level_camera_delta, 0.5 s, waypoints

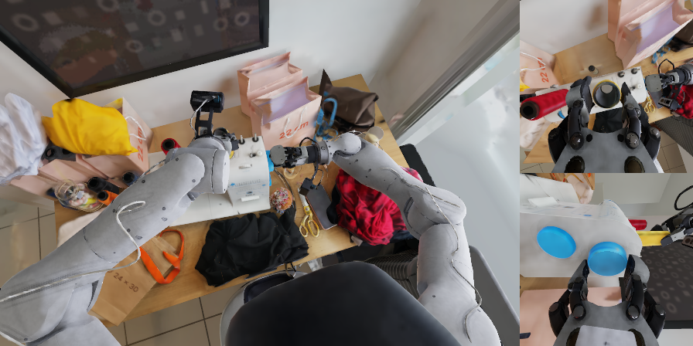R 39 787 305, -98 0 -18, -1 -100 2, 66. L -97 622 309, 3 76 65, 100 1 -5, 47. Camera 1015, 0 95 32, 100 0 0

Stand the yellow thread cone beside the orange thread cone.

R499501499533500506520 L501500500500500500455
